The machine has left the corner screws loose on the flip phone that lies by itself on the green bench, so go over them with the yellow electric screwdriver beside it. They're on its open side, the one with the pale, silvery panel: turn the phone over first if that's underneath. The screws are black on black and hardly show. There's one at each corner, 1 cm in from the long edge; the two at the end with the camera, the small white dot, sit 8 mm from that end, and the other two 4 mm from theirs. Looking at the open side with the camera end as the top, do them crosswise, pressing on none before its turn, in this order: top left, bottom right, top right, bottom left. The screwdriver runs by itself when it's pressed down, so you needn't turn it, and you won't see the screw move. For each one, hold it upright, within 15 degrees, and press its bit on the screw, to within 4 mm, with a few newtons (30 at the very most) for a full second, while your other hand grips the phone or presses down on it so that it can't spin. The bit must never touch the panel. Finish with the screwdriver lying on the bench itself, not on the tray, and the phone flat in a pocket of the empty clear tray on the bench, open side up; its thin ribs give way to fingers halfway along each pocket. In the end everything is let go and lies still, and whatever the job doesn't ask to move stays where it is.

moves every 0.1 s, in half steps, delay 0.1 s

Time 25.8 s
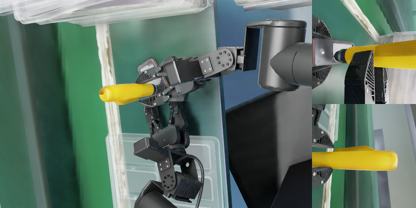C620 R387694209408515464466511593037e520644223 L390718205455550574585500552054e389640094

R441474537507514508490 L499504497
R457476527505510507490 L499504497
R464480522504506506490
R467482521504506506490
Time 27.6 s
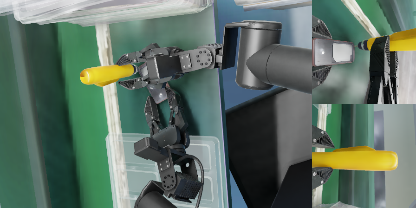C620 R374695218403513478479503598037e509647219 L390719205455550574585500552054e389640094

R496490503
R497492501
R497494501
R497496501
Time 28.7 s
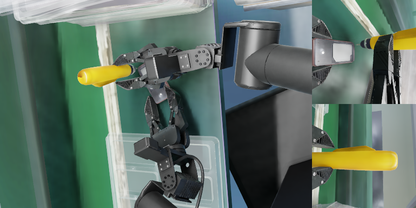C620 R373694219403512478479503598037e509647219 L390719205455550574585500552054e389640094

R506516496
R508516497
R506514496
R504512497
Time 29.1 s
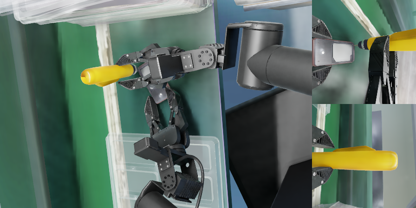C620 R374695219403511479479503598037e508647218 L390719205455550574585500552054e389640094

R504512497
R504512497
R505512498
R505512498
R504510497
R504510497
R503510499
R503508499
R503508499
R503508499
R503508499
R503508499
R503508499
R503508499
R503508499
R503508499
R503508499
R503490499
R500474500
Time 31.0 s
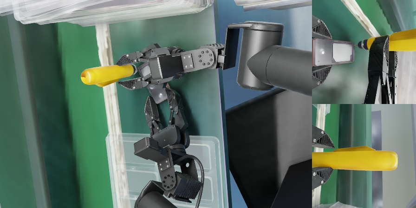C620 R374695218403511479479503598037e508647218 L390719205455550574585500552054e389640094

R512472477496492498490
R522472457493484501490
R526474446492482503490
R523478451492484503490
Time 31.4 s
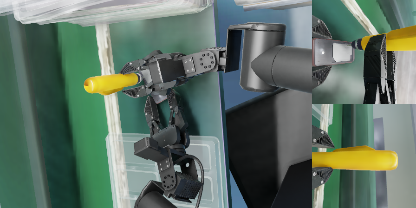C620 R378694212405514471472507596037e513646220 L390719205455550574585500552054e389640094

R520480456493486501490
R511482474495492502490
R506482479495494504490
R506484479495492504490
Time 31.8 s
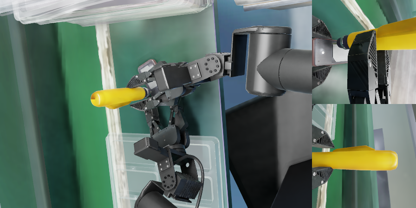C620 R382694205408514463464511593037e516645221 L390719205455550574585500552054e389640094

R506484480495492502490
R504484488
R501482489498496504490e505502494
R500482491
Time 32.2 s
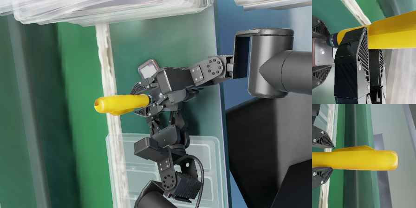C620 R384695200410514458460514591037e517645221 L390719205455550574585500552054e389640094

R499486497
R498490499
R498494504
R496490503
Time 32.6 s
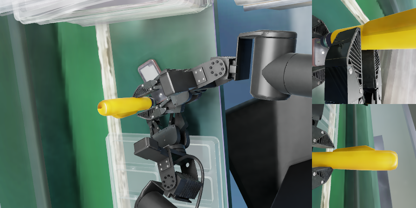C620 R386695199411514457459515590037e518646219 L390719205455550574585500552054e389640094

R495490502
R494488504
R494488504
R495488502
R495488502
R495490502
R495490502
R496492503
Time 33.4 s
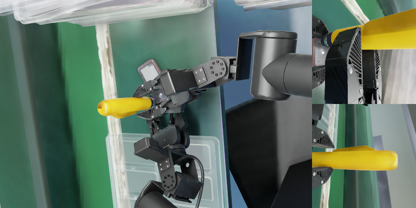C620 R385695199410513457459514590037e518646219 L390719205455550574585500552054e389640094

R498494504
R499496502
hold
hold
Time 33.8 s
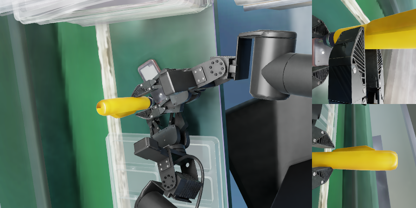C620 R385694199410513458459514590037e518646219 L390719205455550574585500552054e389640094

R503504499
R504510500
R505512498
R506514496
R506516496
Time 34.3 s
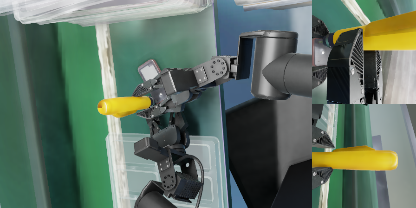C620 R385695200410512458459514590037e517647219 L390719205455550574585500552054e389640094

R506516496
R505514498
R504512497
R504512497
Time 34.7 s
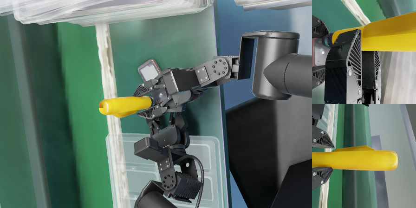C620 R386695200410511458459514590037e517647218 L390719205455550574585500552054e389640094

R504512497
R504512497
R505512498
R505512498
R505510498
R505510498
R504510497
R504510497
R504510497
R505510498
R505508498
R505508498
R505510498
R505510498
R505508498
R503492499
R500474500
R494472529504506502490
R483470559508514506490
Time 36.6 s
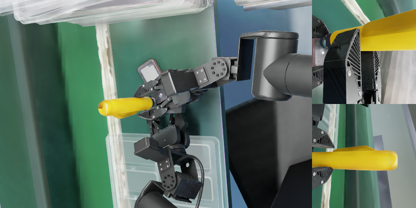C620 R386695200410514458460514591037e518646219 L390719205455550574585500552054e389640094

R476474578510518507490
R478478574510516507490
R479480563508514506490
R482480540505510507490
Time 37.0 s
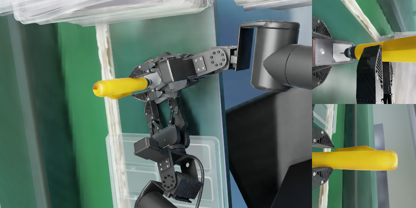C620 R383694213406515469470508595037e518645220 L390719205455550574585500552054e389640094

R484482535505508507490e491506491
R485484533504508506490
R486484531502508505490
R488484523502506505490
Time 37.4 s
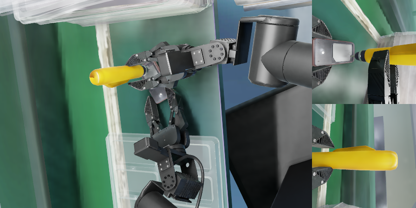C620 R381694219404514475475505597037e517646219 L390719205455550574585500552054e389640094

R489484521502504505490
R489482521502504505490
R490482515502504505490
R494486508
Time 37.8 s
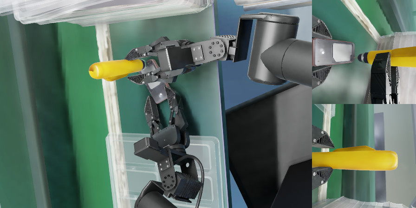C620 R381694222404514477478504597037e516646219 L390719205455550574585500552054e389640094

R498492504
R501494503
R497490501
R495486502
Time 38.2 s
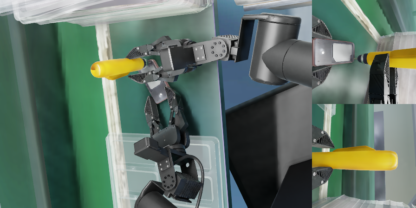C620 R381695223403513478478503598037e515647219 L390719205455550574585500552054e389640094

R495486502
R495486502
R495486502
R495488502
R496488503
R497492501
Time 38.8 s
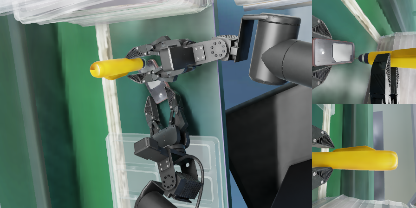C620 R381695223403512478478503598037e515647219 L390719205455550574585500552054e389640094

R499496502
hold
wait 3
R502506501
R504512500
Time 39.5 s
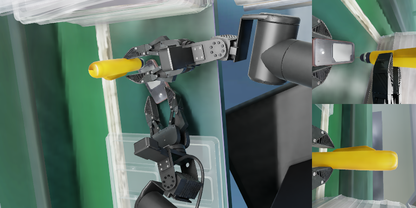C620 R380694223403512478478503598037e515647219 L390719205455550574585500552054e389640094

R504512500
R506514496
R506514496
R505512496
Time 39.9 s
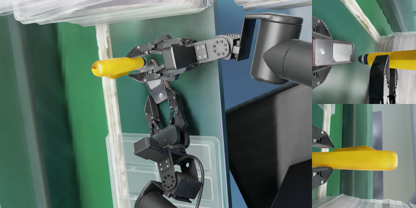C620 R381695223403511478478502598037e514647218 L390719205455550574585500552054e389640094

R502512496
R502512496
R502510496
R505510496
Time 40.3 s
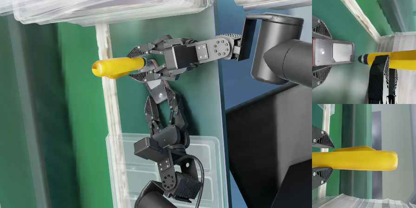C620 R381695223403511478479502598037e514647218 L390719205455550574585500552054e389640094

R505512496
R505510496
R504510497
R504508497
R504508497
R504508497
R504508497
R504508497
R504508497
R502508496
R502508496
R504508497
R504508497
R504508497
R501488498
R500470500
R505456503495506493490
R506442510488514489490
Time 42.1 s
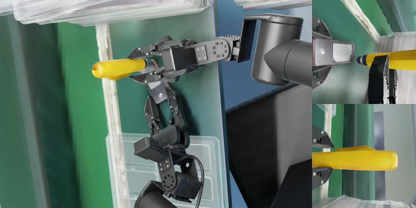C620 R382695223403515479480504598037e518646219 L390719205455550574585500552054e389640094

R524442515484516487490
R541452521481518484490
R552468522481520481490
R550472517481520484490
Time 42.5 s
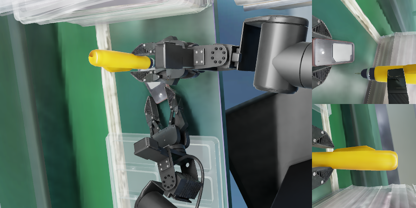C620 R389689226404527489494519598037e530641223 L390719205455550574585500552054e389640094

R543482504480520483490e548484491
R539488498481520481490e538490488
R534486491480522483490
R531490491480522483490
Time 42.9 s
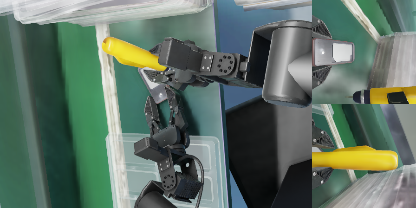C620 R399690227409542499513533594037e540638222 L390719205455550574585500552054e389640094

R529494488480520483490
R526496489481520481490
R524498488481520481490
R523496487480520483490
